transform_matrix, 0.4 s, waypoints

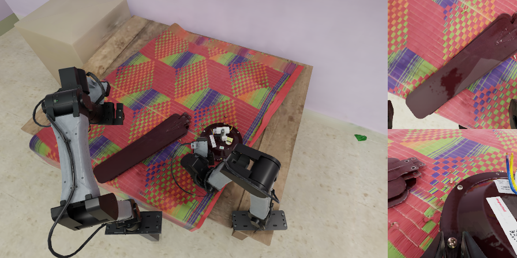R 301 -31 60, 94 -6 -35, -2 -99 11, 17. L 281 286 325, 48 1 -88, -1 -100 -1, 98. Camera -149 -10 923, 53 1 -85, -1 -100 -2
right matrix: 0.354 -0.018 0.935 0.301 0.098 -0.994 -0.056 -0.031 0.930 0.112 -0.350 0.060; gripper: 0.017
left matrix: 0.875 -0.008 0.484 0.281 -0.012 -1.000 0.005 0.286 0.484 -0.010 -0.875 0.325; gripper: 0.098

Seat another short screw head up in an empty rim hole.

right matrix: 0.328 -0.064 0.943 0.329 -0.130 -0.991 -0.022 -0.014 0.936 -0.115 -0.333 0.106
left matrix: 0.875 -0.008 0.485 0.281 -0.012 -1.000 0.005 0.286 0.484 -0.010 -0.875 0.326
